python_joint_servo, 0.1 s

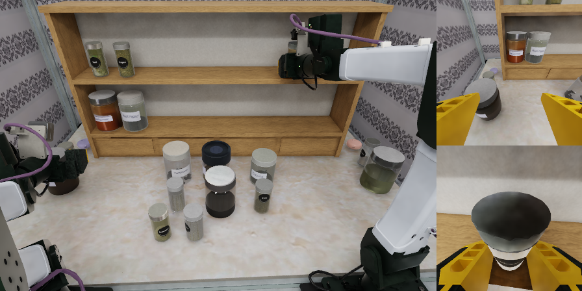R joints 9 90 75 -2 7 2, 495 -235 306, 95 5 -30, 6 -100 1, 43. L joints 35 48 12 20 33 9, 286 379 165, 97 -3 -24, -3 -100 -1, 92. Camera -229 12 530, 82 -3 -57, -4 -100 0
right.servo_j([0.165, 1.568, 1.306, -0.041, 0.117, 0.031])
right.gripper.move(0.043)
left.servo_j([0.612, 0.841, 0.207, 0.354, 0.578, 0.153])
left.gripper.move(0.092)

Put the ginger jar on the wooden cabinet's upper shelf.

right.servo_j([0.160, 1.591, 1.310, -0.026, 0.114, 0.032])
right.gripper.move(0.001)
left.servo_j([0.837, 0.985, 0.146, 0.596, 0.881, 0.310])
left.gripper.move(0.093)
